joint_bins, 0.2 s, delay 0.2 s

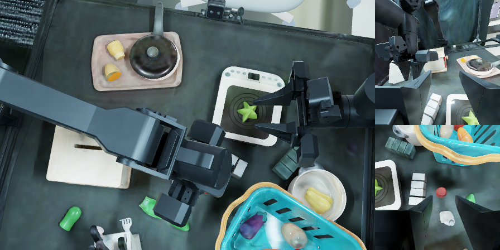R joints -14 116 96 -45 3 5, 104 21 121, 13 42 -90, 96 -29 0, 36. L joints -11 64 20 35 -19 8, -24 106 191, 11 -98 -17, -98 -7 -19, 45. Camera 147 -3 768, -23 -3 -97, -13 99 0

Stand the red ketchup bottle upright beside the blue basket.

done
